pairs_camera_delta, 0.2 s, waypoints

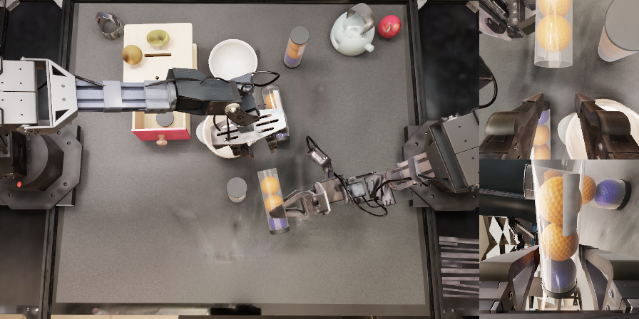R 72 109 848, -97 24 6, 6 2 100, 41. L 45 -18 869, 29 36 89, -95 22 22, 37. Camera 943, 0 -18 -98

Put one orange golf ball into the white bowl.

R: position x=+0 y=+0 z=+1 rotation rx=-0.2 ry=-0.2 rz=-0.3 grip=-41 | L: position x=+6 y=+6 z=-1 rotation rx=-0.4 ry=+0.1 rz=-0.5 grip=-1
